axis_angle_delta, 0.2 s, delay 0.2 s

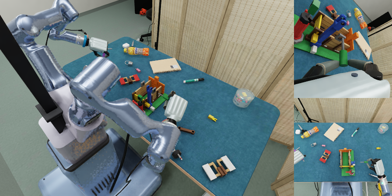R 345 -213 171, 42 79 -45, 72 1 70, 15, tips -6 77 131, -4 117 139, -12 86 85, -30 85 81, -49 91 78. L 372 352 139, 18 12 -98, 70 -71 4, 13, tips -8 76 132, -6 114 139, 5 86 86, 23 87 81, 41 93 79. Camera -130 -521 780, 49 47 -73, 68 -73 0

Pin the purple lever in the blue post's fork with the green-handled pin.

right position: 0.0 0.0 0.0; gripper: 0.0; thumb: 0.0 0.0 0.0; index: 0.0 -0.1 0.0; middle: 0.0 0.0 0.0
left position: 2.2 -4.3 1.4; rotation: 0.07 -0.21 -0.98 4.5; gripper: 0.0; index: 0.0 0.0 0.0; ring: 0.0 0.0 0.0
